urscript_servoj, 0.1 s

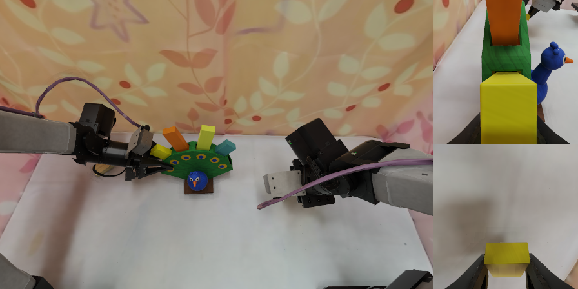R joints 30 85 40 -32 12 -69, 250 -207 56, 30 -6 -95, 95 14 29, 28. L joints -6 112 50 -15 71 69, 300 119 84, -2 -95 -33, -99 -2 10, 27. Camera 53 3 574, 52 -1 -86, -1 -100 0
servoj([0.5195, 1.4764, 0.6992, -0.5542, 0.2041, -1.2113]) # right
rq_move(175) # right
servoj([-0.1056, 1.9492, 0.8774, -0.2563, 1.2307, 1.2041]) # left
rq_move(179) # left

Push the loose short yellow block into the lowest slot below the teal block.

servoj([0.3824, 1.3546, 0.6143, -0.3482, -0.1507, -0.9273]) # right
rq_move(255) # right
rq_move(255) # left
